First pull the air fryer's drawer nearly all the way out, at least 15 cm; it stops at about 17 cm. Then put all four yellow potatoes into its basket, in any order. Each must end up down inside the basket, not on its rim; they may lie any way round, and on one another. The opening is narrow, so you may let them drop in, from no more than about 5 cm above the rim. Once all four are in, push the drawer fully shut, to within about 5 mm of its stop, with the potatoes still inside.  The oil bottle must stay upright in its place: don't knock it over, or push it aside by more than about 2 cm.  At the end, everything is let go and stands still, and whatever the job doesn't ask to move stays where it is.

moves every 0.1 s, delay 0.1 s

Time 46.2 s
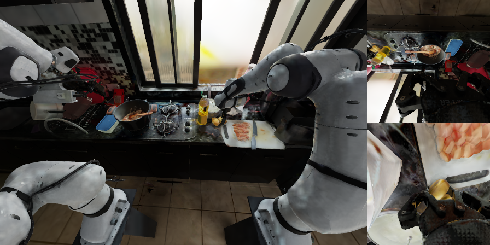C545 R571676422500600500472500404061e584537330 L395578375505587550400503504087e395538223

R503478499501501500490
R506455499501502501490
R514448495502508502490
R519460491503514503490
R520483492505517503490
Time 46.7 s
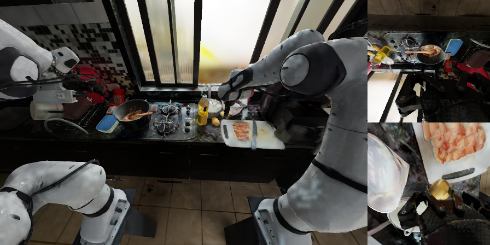C545 R576660422498600503461502408061e587530322 L395578375505587550400503504087e395538223

R517487493505517503490
R517485493505516504490
R518485493505516504490
R518486493505517503490
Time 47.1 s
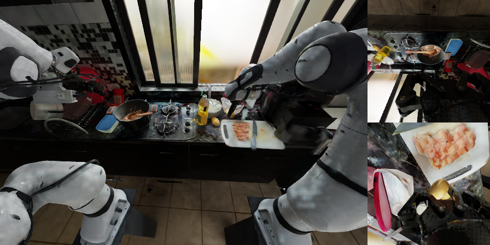C545 R583655420494599511439505421061e589524316 L395578375505587550400503504087e395538223

R517486492505517503490
R516485493505516504490
R518485492505516504490
R518485493505517503490
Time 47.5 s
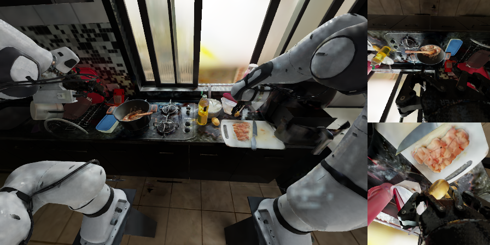C545 R590651418493598519421506439061e591520310 L395578375505587550400503504087e395538223

R517485493505517503490
R516486492505516503490
R517486493505516504490
R517486492506517504490
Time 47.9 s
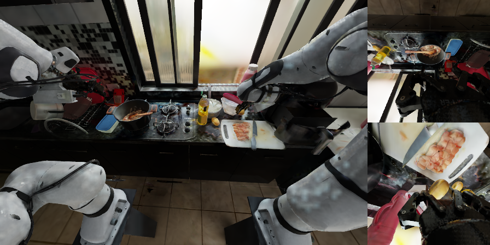C545 R598645416495596527408506460061e593517304 L395578375505587550400503504087e395538223

R517485492506517504490
R517486492505517503490
R517486493504516503490
R521483492506516503490
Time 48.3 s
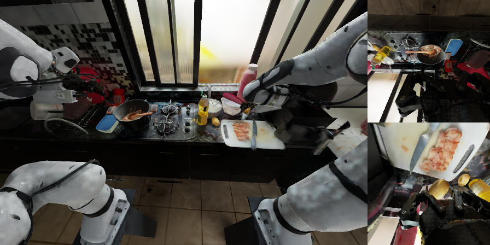C545 R605640413498594535401503485061e595514297 L395578375505587550400503504087e395538223

R525480490507516503490
R535473486509512502490
R542469485510509501490
R546467483511506500490
